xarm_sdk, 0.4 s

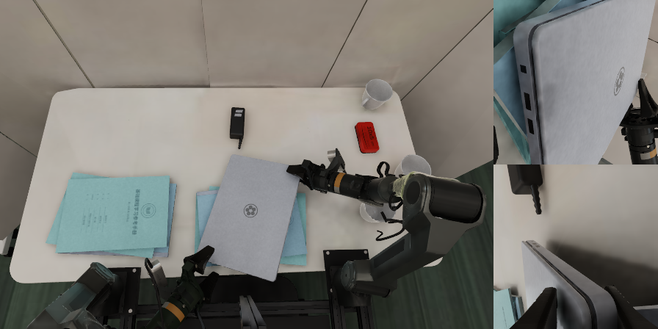R 296 -188 72, 44 71 -55, -19 -52 -83, 27. L 49 50 78, 72 -55 -42, 54 6 84, 100. Camera -8 1 864, 38 -6 -92, -4 -100 5
right.set_servo_cartesian([296.0, -188.0, 72.4, -123.5, -5.3, -28.3])
right.set_gripper_position(226)
left.set_servo_cartesian([49.2, 50.3, 78.4, 116.4, 20.0, 62.2])
left.set_gripper_position(850)

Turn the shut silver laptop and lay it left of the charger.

right.set_servo_cartesian([303.0, -185.4, 86.8, -122.9, -5.3, -28.9])
right.set_gripper_position(154)
left.set_servo_cartesian([49.3, 50.2, 78.4, 116.4, 20.0, 62.2])
